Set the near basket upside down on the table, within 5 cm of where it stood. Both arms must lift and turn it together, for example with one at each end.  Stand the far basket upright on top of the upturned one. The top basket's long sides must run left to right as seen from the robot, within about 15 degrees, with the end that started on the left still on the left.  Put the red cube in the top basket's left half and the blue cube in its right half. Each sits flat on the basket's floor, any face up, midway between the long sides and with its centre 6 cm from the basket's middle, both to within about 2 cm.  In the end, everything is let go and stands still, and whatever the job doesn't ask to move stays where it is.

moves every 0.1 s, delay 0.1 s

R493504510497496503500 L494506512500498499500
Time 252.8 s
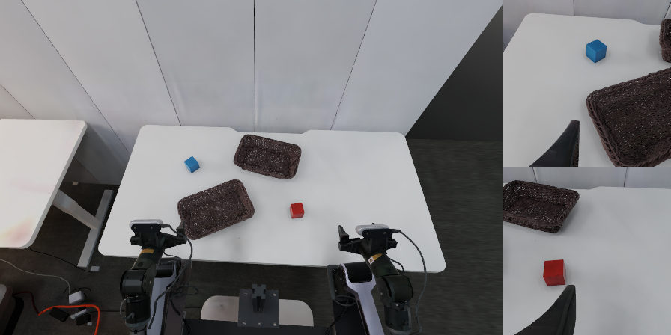C558 R578705324495552585600503505100 L427706328502551586600497500099

R486507520494493506500 L489512523500496498500
R479510528492491507500 L484517532500493499500
R478510533492492507500 L482517536500491499500
R476510534493494504500 L482518537501490500500
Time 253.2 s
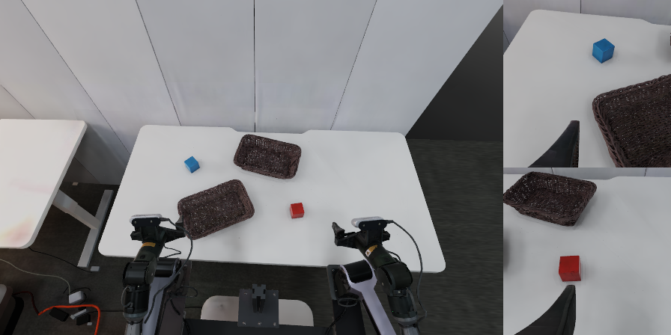C558 R573708329484558580599510513100 L424710335498552585600496505099

R474510534494495503500 L483518537502490500500
R473510532496496500494 L488520537503491499490
R471510531497496500494 L491522536503492496490
R469510529498497499491 L495524535503493491488
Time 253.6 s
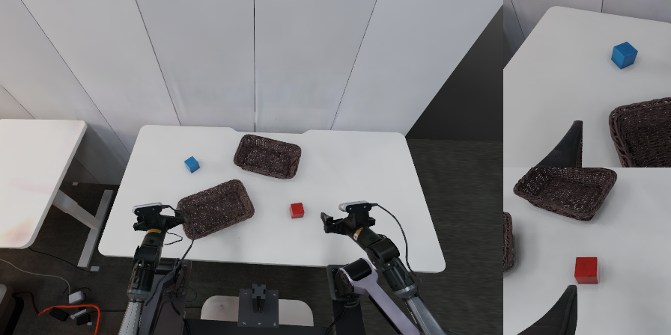C558 R564712340476564573597515519095 L419719348488552585599495517090

R469510529499498498494 L499525534503494488493
R469510529500499498492 L498525531504493484489
R468509529501498498494 L496524529505492481492
R466508527501498498492 L491523525505490480488
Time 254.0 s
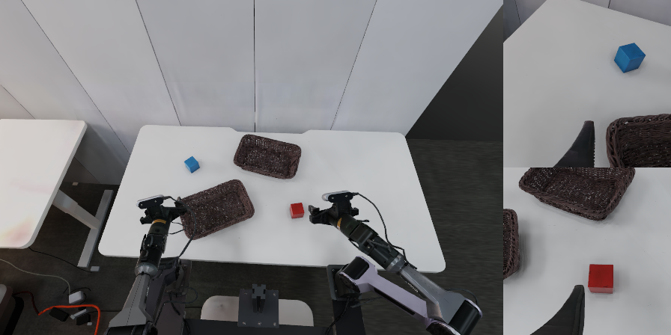C558 R556716348476567571597513520087 L418727357489553584596484523078

R464507526502497499495 L488523522505490479491
R463507526502497500493 L491525515503496480487
R463508525501497501494 L496526510501500480491
R462509523500497503492 L503525503498505481495
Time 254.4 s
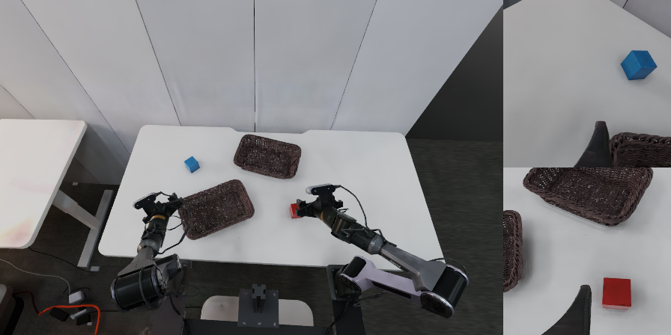C558 R544721357476568569597511523076 L413737364492554584586462533060

R462510522499496504495 L506523498496507481500
R461513520497496504493 L507520492496508481500
R461512519497496505494 L507516490496509480500
R462513519496496507492 L508513486496509479500
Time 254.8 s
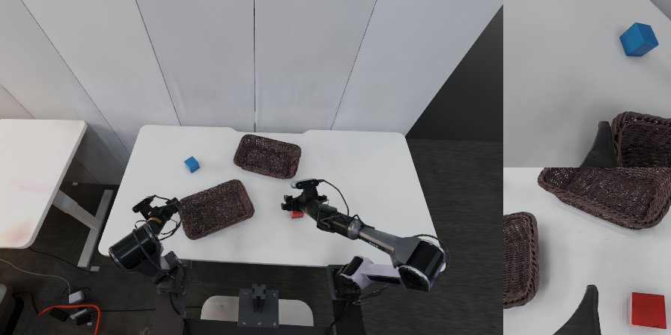C558 R534726363472570566596514525069 L414744362507559580580448531059

R462514519495497508495 L509512482496510478500
R462514519494497509493 L512513481497509479500
R463515520493497510495 L515514482498509482500
R464515521493497511500 L511509489500506488500
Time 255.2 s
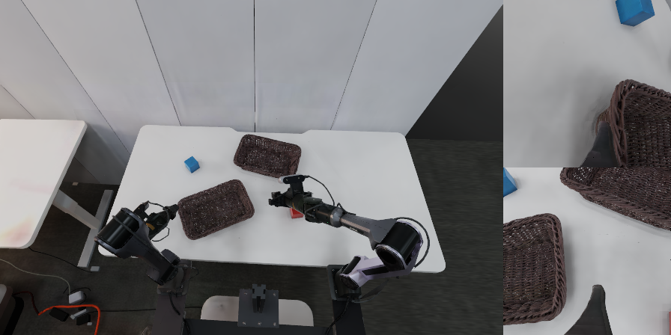C558 R521732368464571560593524527060 L416749356528559575569433528059

R464514521493497512500 L506504495501503495500
R464514521493497513500 L502500499
R464514521493497513500
R464514520494496514500
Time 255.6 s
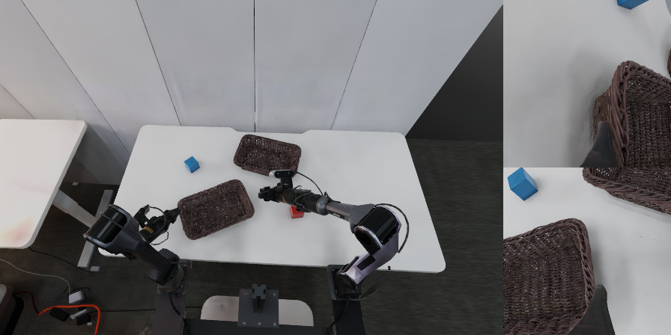C558 R510737375453571552588539527059 L418751354534558574565429526059

R465514519494495514500
R476509515496496510500
R479508513497496509500
R481508511497497509500
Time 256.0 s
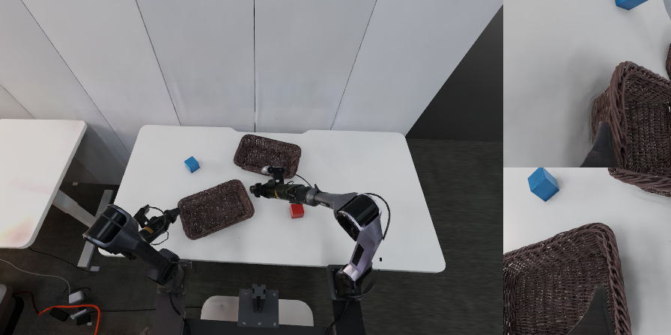C558 R499743380441567545580553527059 L418750354535557574565428525059

R481509511497496509500
R485507509497497507500
R488506508498498505500
R491506506499498504500
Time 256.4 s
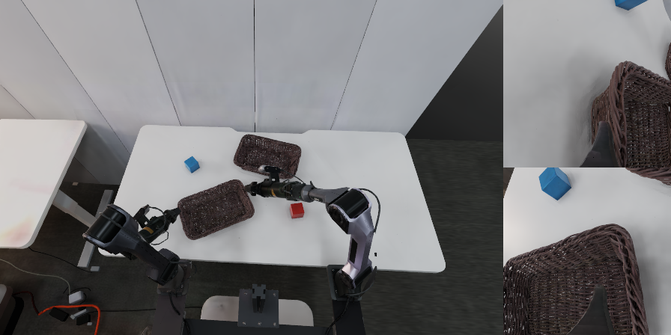C558 R495746382435564540576560527059 L418750354535557575565428525059

R492506505499498503500
R493506505500498503500
R494505505500499503500
R494504505500499503500
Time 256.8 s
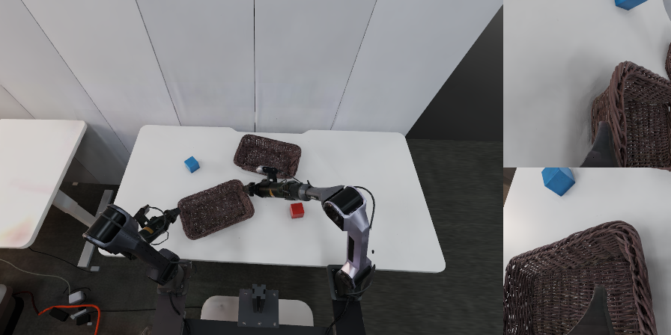C558 R492749382432563537573563527059 L418750354535557575565428525059

R494504506500499503500
R495502506500499503500
R498500506
R499498505
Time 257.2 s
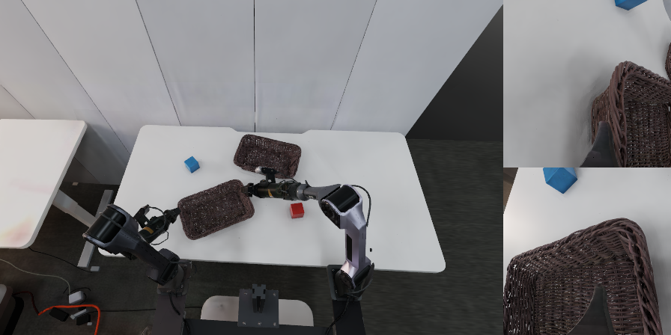C558 R490751382430562536571565527059 L418750354535557575565428525059

R500498505
R500498504
R500498504
R500498504
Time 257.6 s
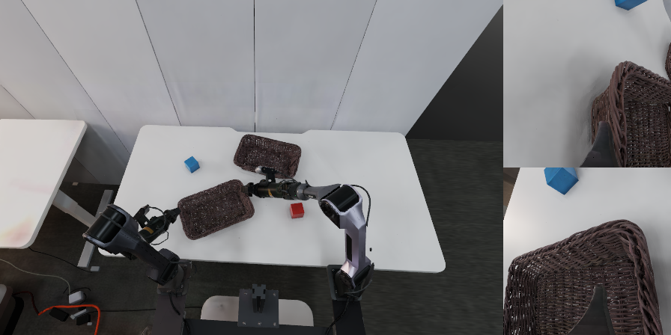C558 R490751383430561536571565527059 L418750354535557575565428525059

R500499503
hold
hold
hold
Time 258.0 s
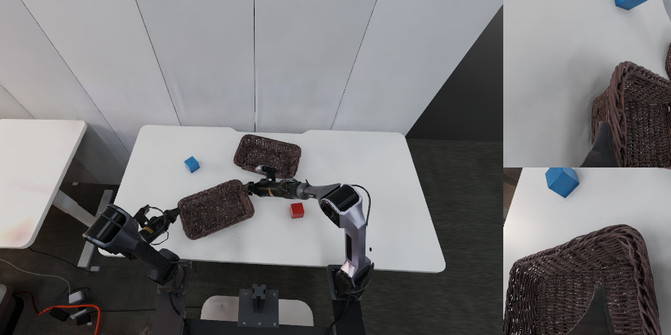C558 R490750384430561537571565527059 L418750354535557575565428525059

L504506501498503498500
L508512502496506496500
R494510498499497497500 L512520503494509495495
R489520498497495494500 L512525505492511495495
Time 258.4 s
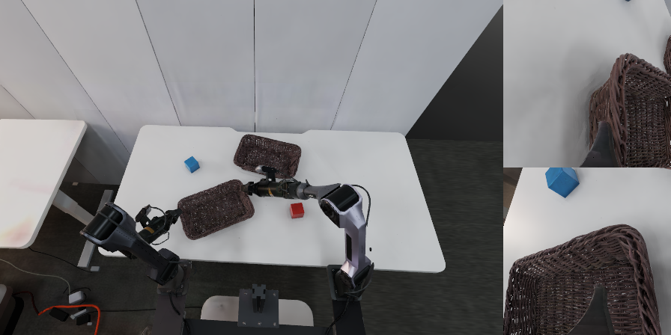C558 R490751384430561536571565528059 L420752354540557572562426524058

R486530495496495493495 L510528505493510497492
R487535493495496493495 L509529505494508498492
R487534492496497494492 L507526504495506499492
R488530493497498495492 L506524504496505500492
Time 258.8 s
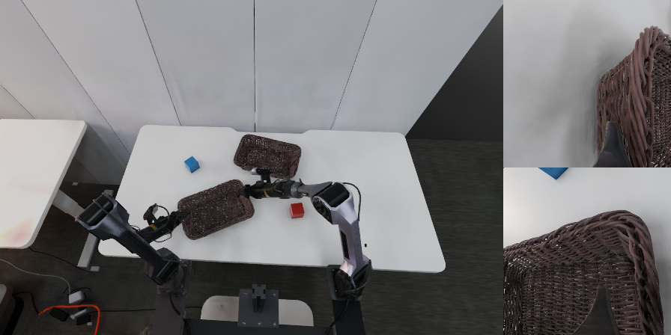C558 R486761383431566529573562529053 L426761355552559562560423524046

R493519495498499496492 L502516503497503501492
R497509497499499497492 L500509502498502502492
R499503499500500498492 L498505501499501502492
R500501499500501499492 L498503501499501502492
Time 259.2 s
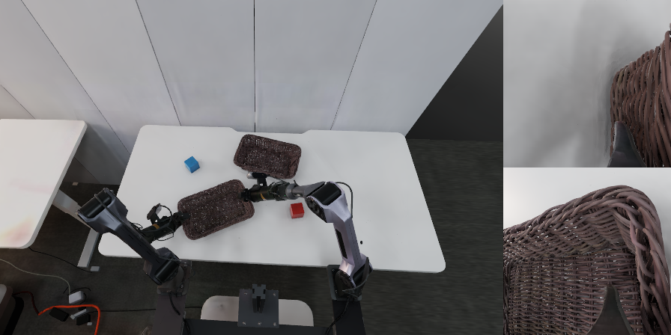C558 R484765382432568527573561530041 L426765356553560560560423524033

R500502499500501499492 L498503501499501502492
R500502499500501499492 L498503501499501502492
R506500501502502497492 L503500503499502500492
R511498503504503496492 L508496506499504498492
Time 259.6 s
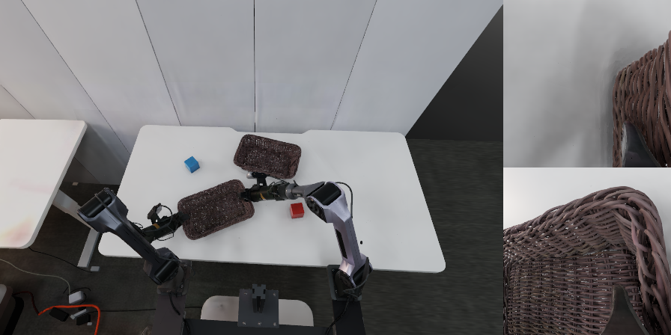C558 R484765382433569527574560530031 L426765356553561559561424523023

R516492506506502497492 L513488509501505497492
R519483509508501499492 L517481510502506496495
R517479510508500501492 L517476510505507497495
R516479510508499503492 L516475509508506498506
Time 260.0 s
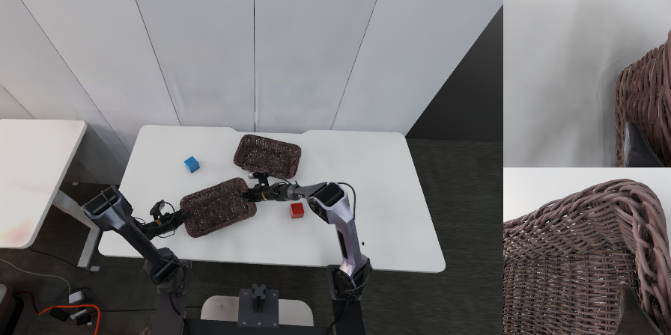C558 R487763383435569532576556533022 L429764358556562555563425520021

R511484508506499503492 L512480507506504497500
R507489505504499502495 L508485505505501496500
R505493502502499502506 L504489504503500496500
R504494502 L504490503503500496500
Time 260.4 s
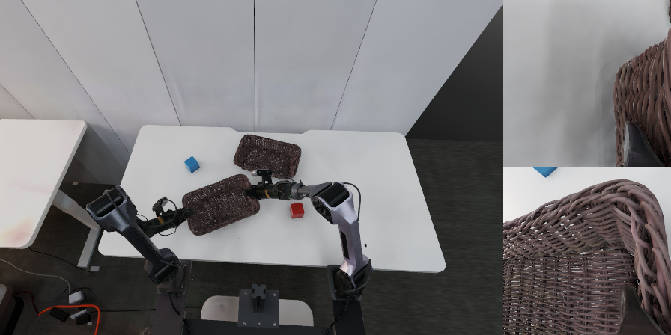C558 R490760385434567535575555535020 L432760359558560555564425515022

R504494502 L504490503503500496500
R504494502 L504490503503500496500
R503495501 L503492503502499497500
R501497500 L502494502
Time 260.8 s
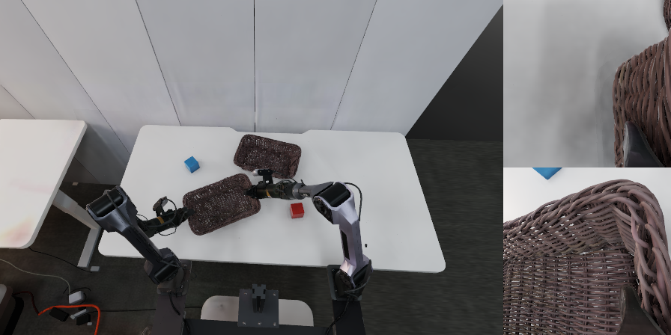C558 R491759385434566535575556537020 L433759359560558555562423513022

L501497501
L500498501
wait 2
R503493502504498503500 L503492503505502502500
R505486504509496506500 L507485506510505504500
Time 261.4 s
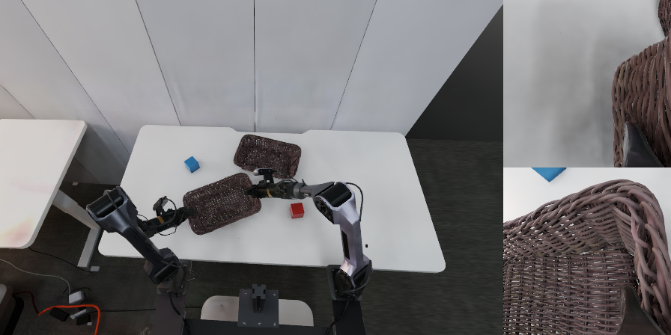C558 R491758385433565536574556537020 L433758359560557556562422512022

R507480506513493508500 L507479509516508508500
R506476506515491509500 L506478510519510512506
R504475504515488509500 L503479511520511516500
R502477501515485507500 L501482511520512519500
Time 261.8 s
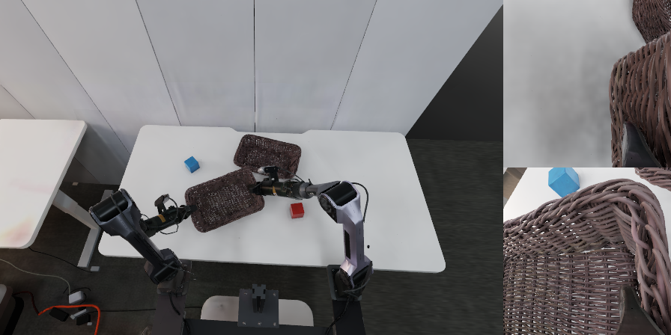C558 R494752389425553540566558547022 L437750362562551560566425495024

R500478498514482505500 L497485511519512521500
R499479496515479504506 L495488511519513523500
R497478496516477502500 L494490511519513524500
R496477496517476502506 L492492512519513526500
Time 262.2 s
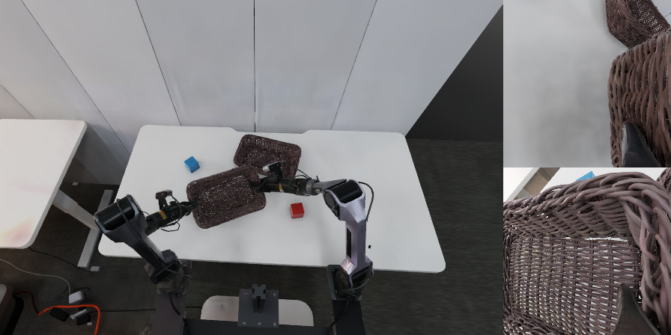C558 R496748389418546534557555562025 L438744364562547563573435477024

R496479495519476501500 L490495511518513526500
R496482492520476499506 L490496510518513526500
R495487490523477498500 L489498509517513526500
R496490489525477498506 L489499509517513526500
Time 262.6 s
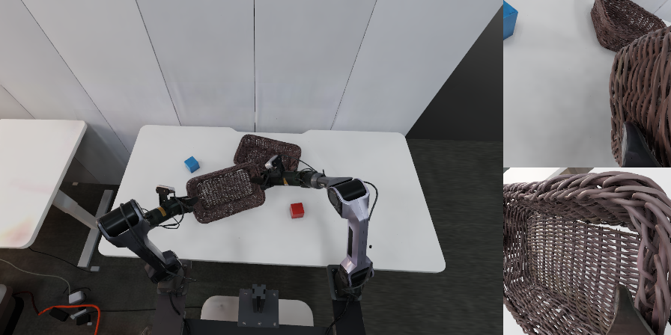C558 R497741391412540526543545578029 L438739367561545565578453459024

R496492489527478499500 L489501509517514526500
R496494488528478499506 L489503508517515526500
R495497488530479500500 L488505507517515526500
R495499487531479500506 L488507506517515526506
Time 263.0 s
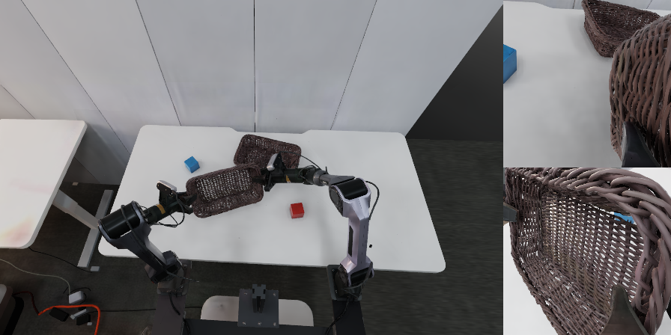C558 R498738390409535521531527591034 L437737370562543566578473444025

R494501487532481500500 L488510505517516527500
R493504485533481500500 L485511506519516528500
R492510483533481499506 L481514508520516529506
R492515480534481497500 L479516508521516530500
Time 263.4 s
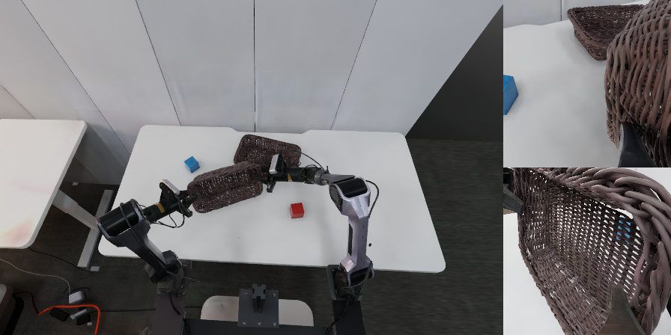C558 R498735392406527522524505597036 L438737370565541564573492432028

R492520478534482495500 L478519507522516531506
R492525477534483493506 L477519508523516531500
R492531476533485491500 L476521508523515531506
R491532479532488491506 L478524506522515529500
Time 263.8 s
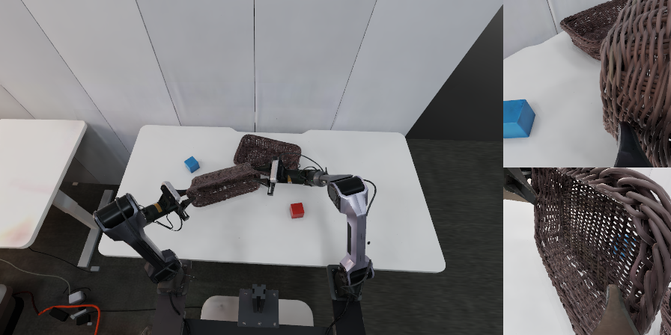C558 R497736390404521520516478596041 L435740371566540563562518424031

R490534480531490490500 L478526505522514529500
R490537481529492488506 L478526505522514529506
R491537483528493488500 L480528504522514529500
R491535487527495488506 L483530502520515528500
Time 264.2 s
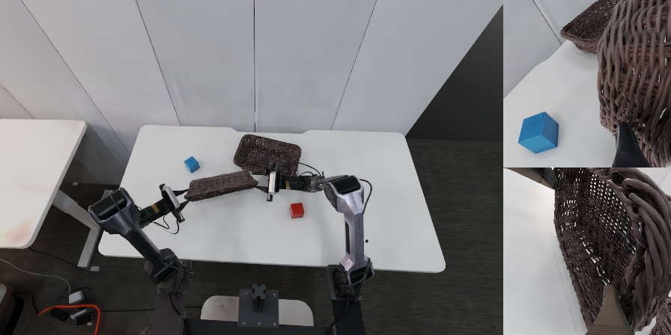C558 R495743386405521522509451587045 L430744373567536565547548426033

R492532490526496488500 L485531500518515527500
R493529493524496488500 L488532498516515527500
R495521496516497491540 L492527497510511522540
R496515499508499494540 L497522495505509516540
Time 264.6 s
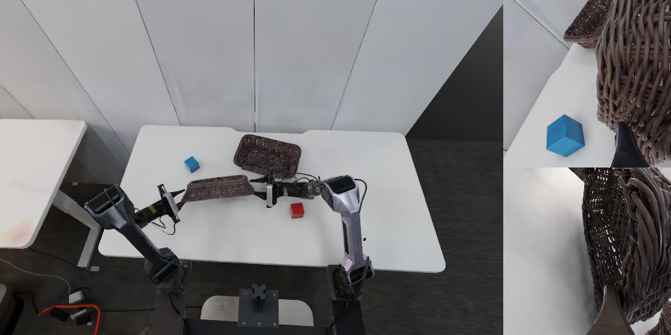C558 R494750383406525522499429571056 L426749375566535566528570434046

R496511500501500496540 L498517494500505510540
R496509500499501497523 L498515496497503507533
R496509500498501498510 L498515496497502506520
R496508499 L497514496497501506507
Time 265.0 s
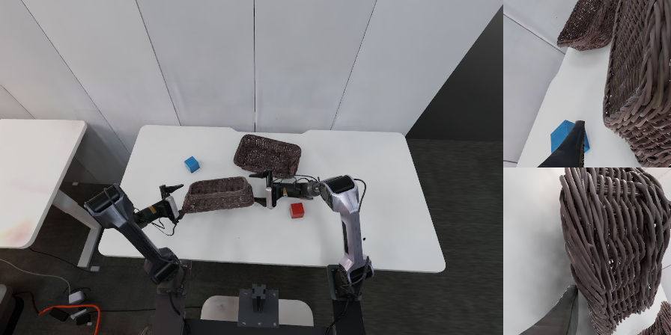C558 R494751383406526523497427569097 L427750374567537565523572435095

R497506499 L498512497497501505500
R498502500 L499508498498501503500
L500504499
R499499499504500498500 L501501497503504504500
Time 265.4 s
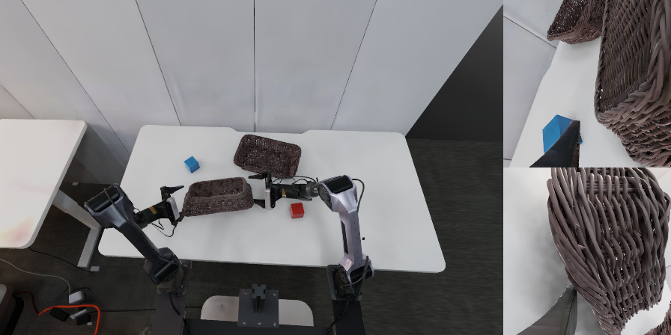C558 R493753383407528523496428570098 L426753374566541563519572433099

R500497497509499496500 L501498496507507508500
R500496494515497494500 L503496494511509513500
R499493491519496493500 L504494493513510515500
R498490489521494493500 L506493491515510516500
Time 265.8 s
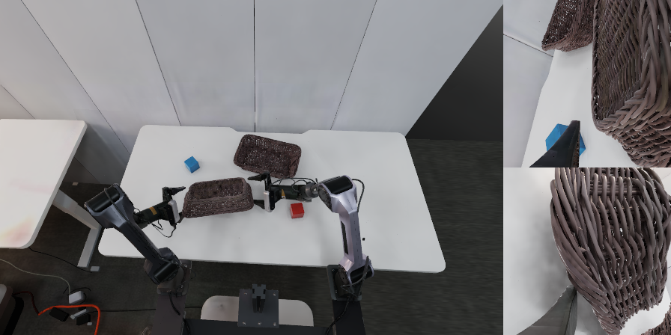C558 R493754381408530524490422562098 L426753373567542561504580440099

R497491488521493493500 L509494489515510516500
R497496486521492493500 L511499486515510516500
R497501483521491492500 L511504484515510516500
R498507482521490492500 L510510484515510516500
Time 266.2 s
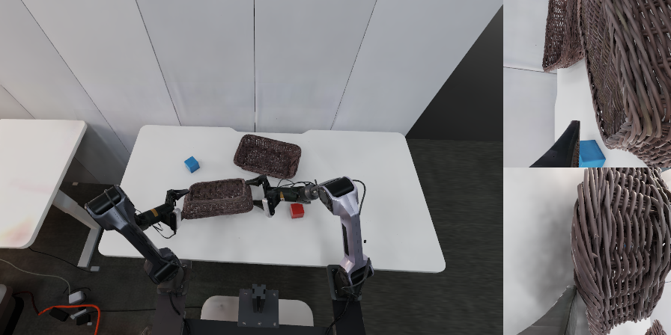C558 R492753378408533523480413545098 L430752369568544559485587453099

R498510482521490492500 L508513484515509517500
R499512483520490492500 L507516485513508516500
R500515484518491492500 L506517486512507516500
R501516486516493493500 L505517488510507516500
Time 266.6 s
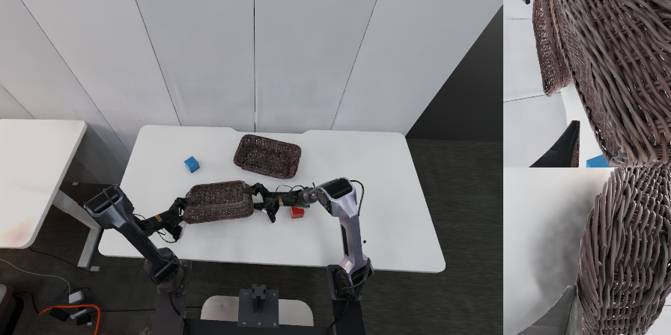C558 R491757372409537520467408519098 L433757363567546558462589474099

R501517487514494494500 L505516489508506516500
R509512493510496496500 L496511491505504511500
R514507497506497497500 L489506494502501505500
R517503500 L486502495
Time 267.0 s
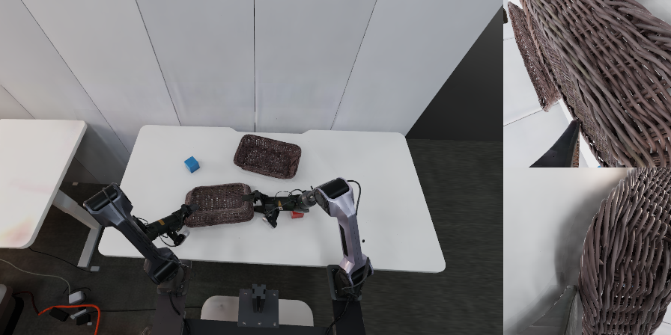C558 R492761369410540520461408507098 L433761361564551558449584483099

R516501501 L486501497
R514499500 L488500497
R512499499 L490499497
R512498499 L491499498
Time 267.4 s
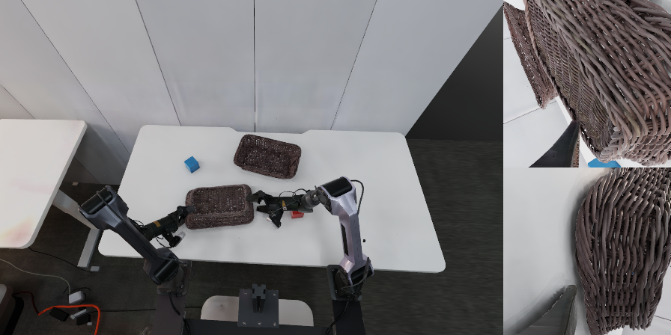C558 R496762370411541520460409507098 L429762360563551558447583484099

R511498500 L491499498
R511498500 L491499498
R508497499 L493499499
R506497498 L496499499
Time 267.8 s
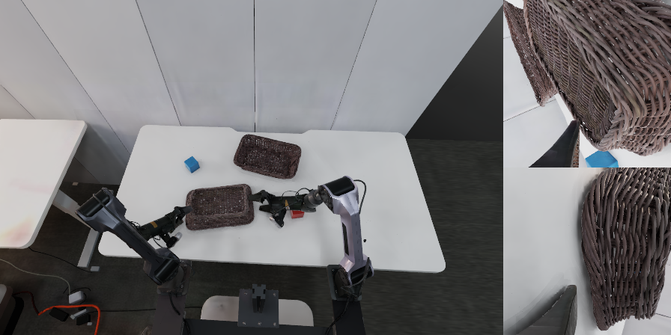C558 R499762370411541520460409507098 L426762359563551558448584484099

R504497497 L498500500
R503497497
R502497498
R502496498 L498499500
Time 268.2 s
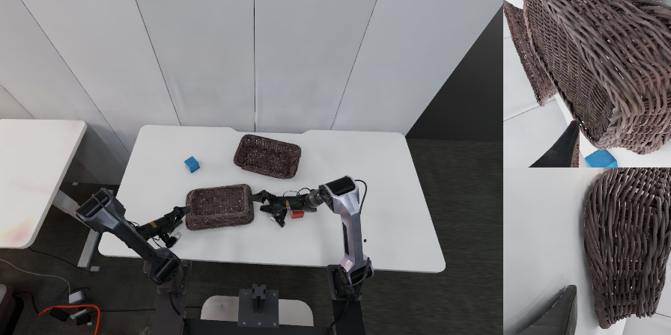C558 R499762370411541520460409506098 L426762359564551558448584484099

R502497498
R501498499
hold
hold
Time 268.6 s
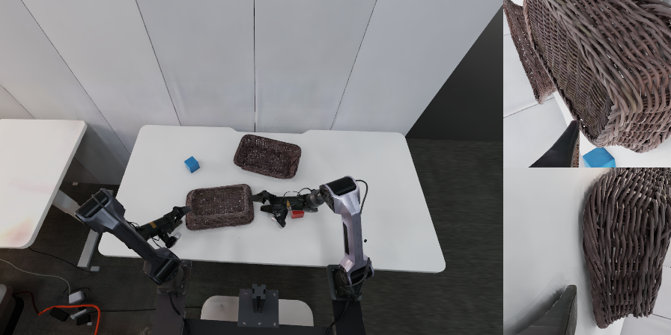C558 R500762370410540519460408505098 L425762359563551559449584482099

hold
R506493499496503501500 L489494505500495502500
R512488498491506502500 L477489510500490503500
R511487498485509504500 L475484521500487505500
R507490498481511505500 L478483530500486507500
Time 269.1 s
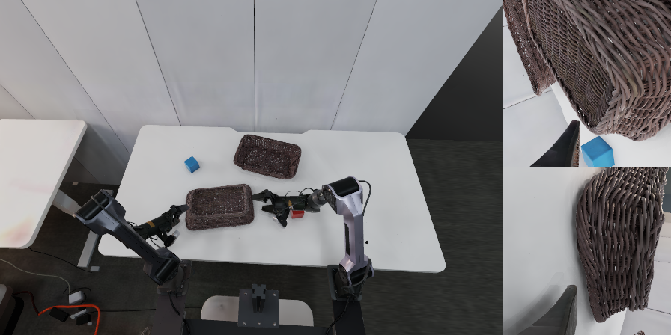C558 R502758369411540521462408513098 L421759361558552563448583479099

R502494497479512505500 L488484538500487508500
R500497498478512504500 L497486541501489508500
R500497500478513504500 L503487542501490508491
R500498500478514503500 L505487542501491508491
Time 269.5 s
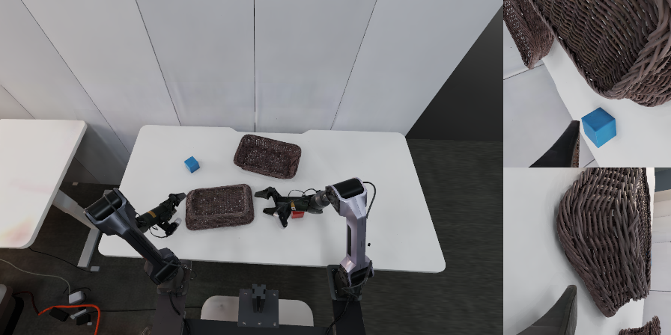C558 R503756368411539523469411533098 L420755372547555569445579473097

R501500499478514502500 L508487542501491508489
R503501499478514501500 L510487541501491507493
R506500501478515500500 L514487539501492506491
R509499501478515498500 L516486538500493505494
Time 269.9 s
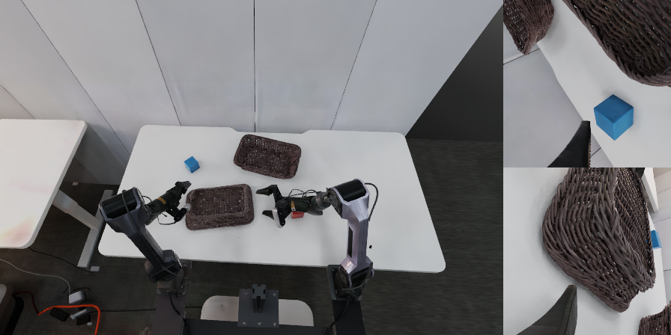C558 R504754368413542527480421559098 L425751386536558573441575469081

R514498502478516497500 L521486535499493504492
R517498501479516496500 L524486533498493503494
R520498501480517494500 L527487530497494501492
R523498501481517493500 L530488528496494500494
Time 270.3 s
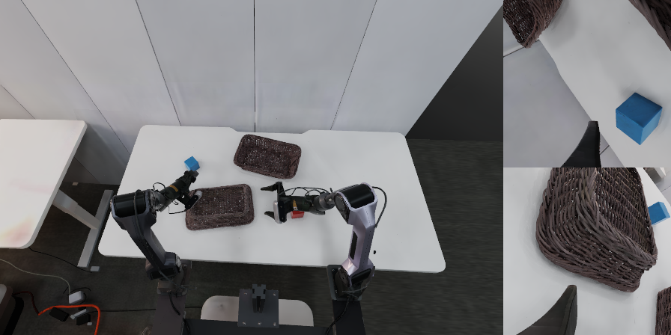C558 R509752369420550532491436576098 L433748397530561573439571465071

R524499502482518493500 L533489524495495500492
R525500501483519493500 L535490521494495500494
R525501502484520493500 L537492517493495500492
R525501502485521494500 L539493515492495500494
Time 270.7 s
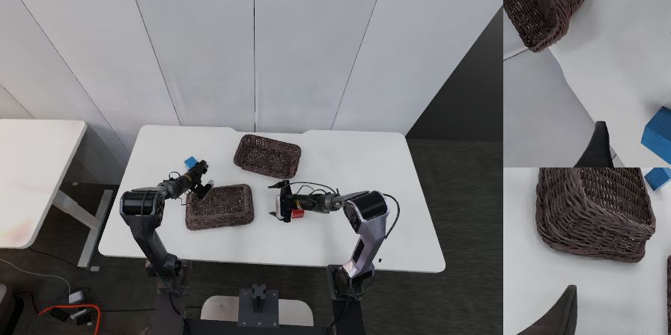C558 R515750368428560536501449586098 L443745403527565571440569459062

R523501501486521494500 L540497511491495500492
R521501500486521495500 L541499508490495501495
R519501500487522496500 L542501504491495501495
R519501499488522496500 L543501502491495502500
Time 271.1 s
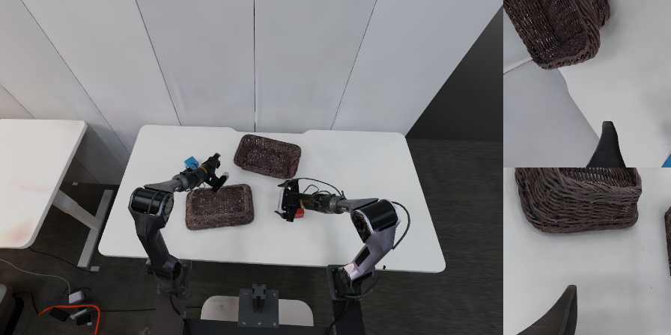C558 R522749369440568542519462590098 L457744407523571566441564451053

R519501499489523497500 L543501500491494502500
R519500500489524497500 L542501500492494503500
R519500500490524498500 L542500499492493503500
R520500500491525498500 L542500498492491502500
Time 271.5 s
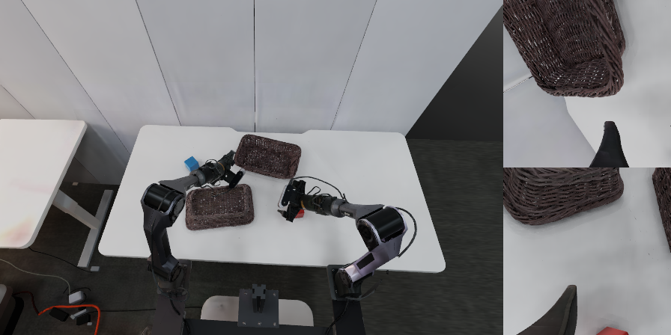C558 R528748369454575547543473586098 L473744408517578560442557442051

R520499500493524498500 L543500497491489500500
R521500499493525498500 L543499496491488499500
R521500498493526499500 L543500494489487496500
R521500498494526499500 L542501493488486495500
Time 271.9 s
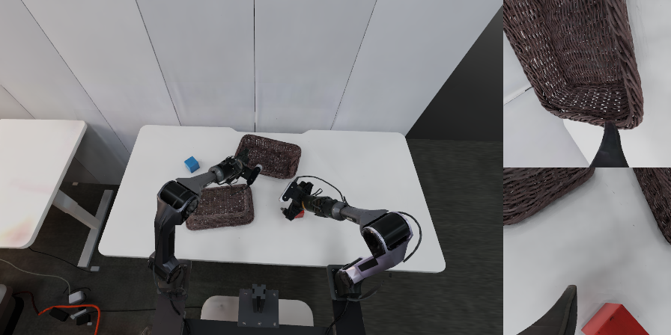C558 R534747369468579551563477575098 L487744408510583555450552431051

R516501498496519499500 L529501493491490496500
R515500499498516499500 L526502491491492496500
R513500499499514498500 L524503491491493495500
R513500499499514498500 L525503492490493495500
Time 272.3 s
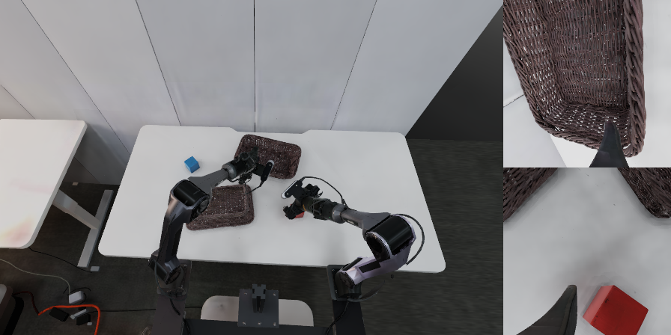C558 R538747368476581554575480563098 L495745407508587549460548422051

R511500500499512498500 L522502492492495495500
R511499500499511498500 L519503493493497496500
R510499500499510499500 L516503493494498497500
R509499500500509499500 L514504494495499498500
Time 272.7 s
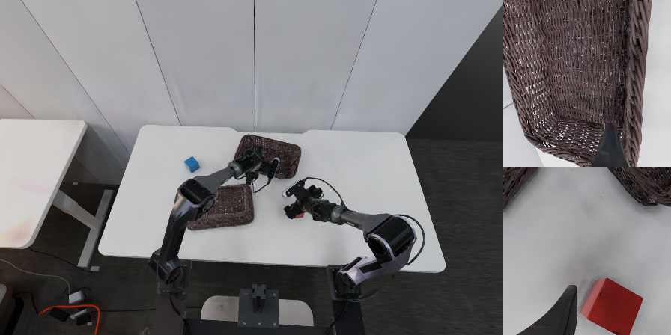C558 R541747368483582555582481554098 L501747406510590542468543415051

R508499500500509499500 L513503494496499498500
R507499500500508499500 L513503494496500498500
R507499500500508498500 L513502495496500497500
R507499500500507498500 L513502495496500497500
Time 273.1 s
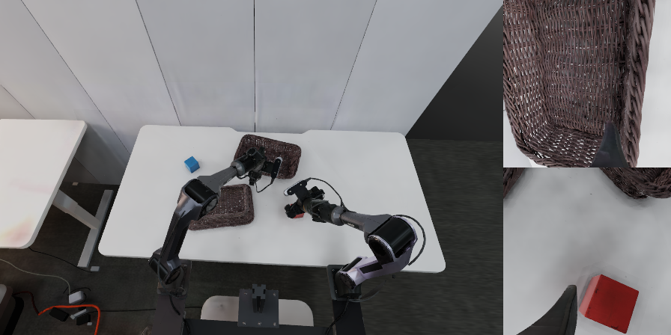C558 R542747367487582556586481548098 L504749406511591539471540413051

R506500500500506498500 L510501495497500498500
R505499501500504499500 L507499495
R503499501500503499500 L505498495
R503499501 L505497495
